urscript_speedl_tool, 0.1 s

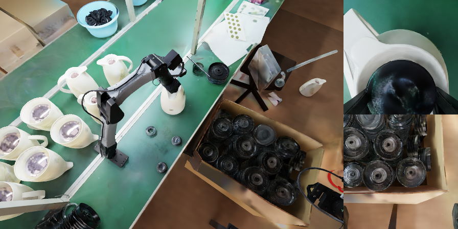R 526 651 -3, 26 88 39, 85 -2 -53, 98. L 2 752 516, 26 94 22, 67 -1 -74, 59. Camera 959, 0 90 43, 100 0 0

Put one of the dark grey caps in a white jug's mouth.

speedl(in_tool([0.000, 0.000, 0.000, 0.00, 0.00, 0.00]), a=5) # right
rq_move(0) # right
speedl(in_tool([-0.022, 0.003, -0.038, 0.01, 0.06, -0.07]), a=5) # left
rq_move(65) # left
